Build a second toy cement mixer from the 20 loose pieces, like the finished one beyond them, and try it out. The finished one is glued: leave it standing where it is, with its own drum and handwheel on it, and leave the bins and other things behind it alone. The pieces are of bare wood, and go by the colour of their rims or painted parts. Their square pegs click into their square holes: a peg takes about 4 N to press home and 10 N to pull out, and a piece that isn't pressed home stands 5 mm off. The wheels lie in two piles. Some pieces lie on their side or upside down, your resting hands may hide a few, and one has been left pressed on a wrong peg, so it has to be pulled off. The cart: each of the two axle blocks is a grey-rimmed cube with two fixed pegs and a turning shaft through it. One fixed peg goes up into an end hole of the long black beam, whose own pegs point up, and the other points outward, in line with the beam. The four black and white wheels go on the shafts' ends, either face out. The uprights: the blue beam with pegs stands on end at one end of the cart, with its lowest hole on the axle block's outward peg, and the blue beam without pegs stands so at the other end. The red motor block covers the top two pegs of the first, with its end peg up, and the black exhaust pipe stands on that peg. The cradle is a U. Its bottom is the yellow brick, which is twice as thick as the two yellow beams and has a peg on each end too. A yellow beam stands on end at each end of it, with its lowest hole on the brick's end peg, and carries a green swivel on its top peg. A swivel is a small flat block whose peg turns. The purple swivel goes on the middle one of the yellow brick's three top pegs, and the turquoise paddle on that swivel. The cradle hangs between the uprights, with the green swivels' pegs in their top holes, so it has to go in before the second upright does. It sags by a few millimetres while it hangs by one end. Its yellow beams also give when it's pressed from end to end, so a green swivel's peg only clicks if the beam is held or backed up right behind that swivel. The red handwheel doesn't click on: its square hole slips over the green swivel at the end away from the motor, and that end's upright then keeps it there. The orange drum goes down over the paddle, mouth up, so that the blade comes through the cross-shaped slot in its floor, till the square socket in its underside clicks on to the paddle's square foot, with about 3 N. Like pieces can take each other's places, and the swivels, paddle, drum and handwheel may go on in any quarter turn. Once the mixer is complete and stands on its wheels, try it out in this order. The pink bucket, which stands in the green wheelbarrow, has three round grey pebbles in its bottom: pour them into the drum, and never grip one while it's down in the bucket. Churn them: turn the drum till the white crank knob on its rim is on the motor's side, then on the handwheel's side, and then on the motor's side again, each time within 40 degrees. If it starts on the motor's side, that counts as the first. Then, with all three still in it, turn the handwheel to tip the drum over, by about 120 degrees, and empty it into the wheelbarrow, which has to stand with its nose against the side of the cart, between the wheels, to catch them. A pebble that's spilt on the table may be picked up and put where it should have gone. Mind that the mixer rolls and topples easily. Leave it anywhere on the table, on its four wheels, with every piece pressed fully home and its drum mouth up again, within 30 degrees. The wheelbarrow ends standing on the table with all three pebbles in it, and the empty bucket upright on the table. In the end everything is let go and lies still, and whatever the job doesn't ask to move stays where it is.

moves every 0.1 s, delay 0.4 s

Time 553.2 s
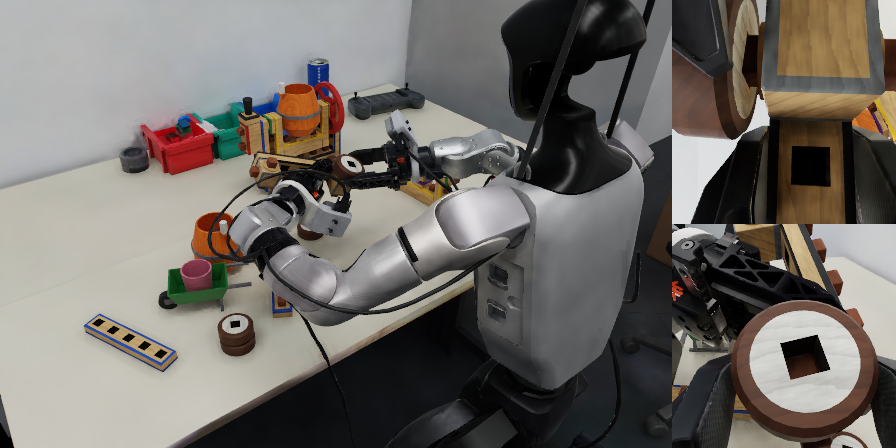C535 R501609450400509497495478598052e591621457 L495613452542504591463592513031e496611374

R506536509500504486490 L503489500504502499490
R507536509500504486490 L503489500504502499490
R506533508500503487490 L503492500503501499490
R506530506500502488490 L503495499
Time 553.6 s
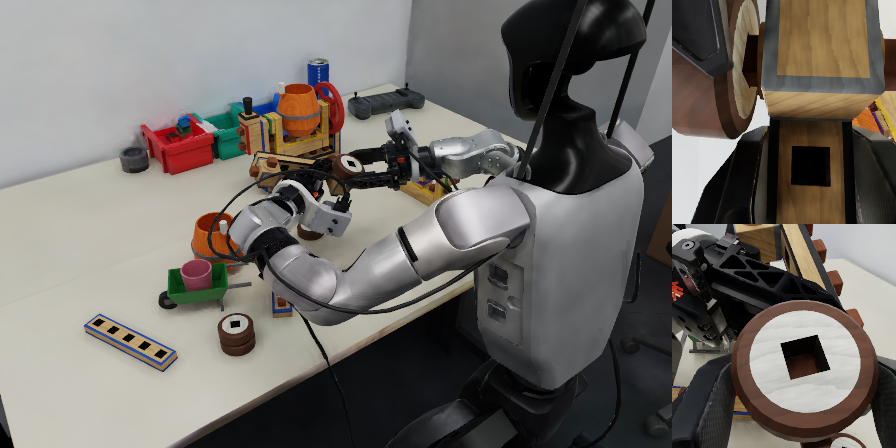C535 R501609450400508497495478597052e591621457 L495613452542504591463592513031e496611374

R505527505500502489490 L503497499502501499490
R505524504501502490490 L503500499501501499490
R504522503501502491490 L502502499499501500490
R504519503501501492490 L502504499
R503517502501501492490 L502507499498501500490
R502514501501500493490 L501509499497501500490
R502513500500500494490 L501512499496500500490
